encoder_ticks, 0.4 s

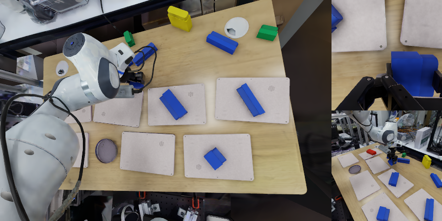R joints 5 34 8 -103 -6 136 15, 643 137 57, 0 -1 -100, -1 100 -1, 55. Camera 459 -199 700, 9 28 -95, 7 -96 -28
2108,2430,2134,882,1981,3600,2214,55

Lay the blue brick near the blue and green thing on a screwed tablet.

2080,2134,2160,476,2032,3716,2186,16
